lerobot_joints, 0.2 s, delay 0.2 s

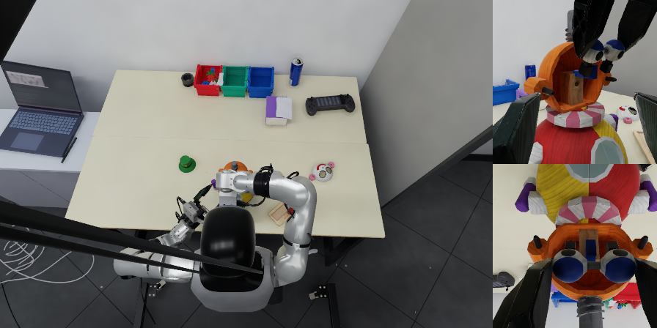R joints -139 -35 101 -7 15 -2 70, 270 18 222, 41 -4 -91, 6 100 -2, 53. L joints -13 66 -58 -22 -36 -49 14, 241 74 183, 69 -66 30, -69 -72 0, 65. Camera -110 -47 1058, 47 3 -88, 2 -100 -2
{"right_j1.pos": -138.7, "right_j2.pos": -34.9, "right_j3.pos": 101.1, "right_j4.pos": -7.5, "right_j5.pos": 15.0, "right_j6.pos": -2.2, "right_j7.pos": 69.9, "right_grip.pos": 63, "left_j1.pos": -13.1, "left_j2.pos": 66.2, "left_j3.pos": -58.2, "left_j4.pos": -22.1, "left_j5.pos": -36.5, "left_j6.pos": -49.1, "left_j7.pos": 14.1, "left_grip.pos": 77}

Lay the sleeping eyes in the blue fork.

{"right_j1.pos": -138.3, "right_j2.pos": -34.8, "right_j3.pos": 101.6, "right_j4.pos": -7.4, "right_j5.pos": 14.5, "right_j6.pos": -1.9, "right_j7.pos": 69.7, "right_grip.pos": 14, "left_j1.pos": -13.1, "left_j2.pos": 66.2, "left_j3.pos": -58.2, "left_j4.pos": -22.1, "left_j5.pos": -36.5, "left_j6.pos": -49.1, "left_j7.pos": 14.1, "left_grip.pos": 77}
